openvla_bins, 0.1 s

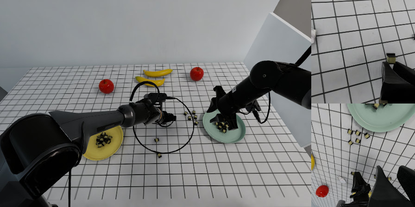R 201 41 498, -22 43 87, 15 90 -41, 30. L 28 65 630, 26 15 95, 96 5 -27, 12. Camera 583, -3 -63 -78

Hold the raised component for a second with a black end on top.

128 128 128 128 128 128 78 141 128 124 149 153 145 0
